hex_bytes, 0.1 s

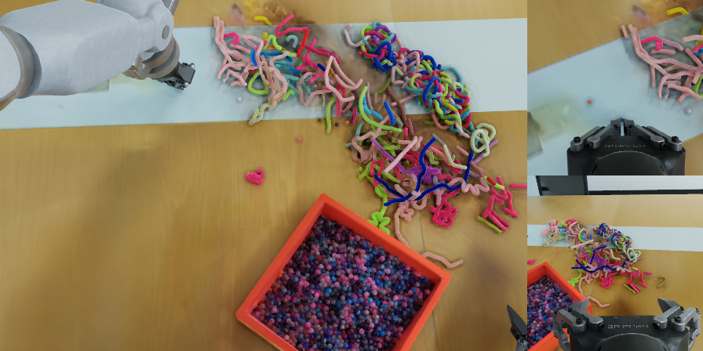R 373 840 143, -14 60 79, 99 2 16, 102. L -148 996 549, 9 97 23, 94 -1 -34, 5. Camera 1009, 0 94 35, 100 0 0

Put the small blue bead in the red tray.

8008008008008008000007ED83779C800800800FFF
